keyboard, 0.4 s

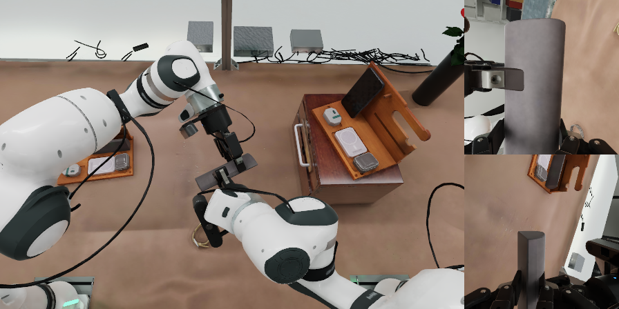R -18 700 281, -34 65 68, -33 -76 56, 24. L 33 707 314, 43 50 -76, -24 87 43, 65. Camera 1021, 2 89 45, 100 -2 0

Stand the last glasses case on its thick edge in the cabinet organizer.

R> x24 L> x40
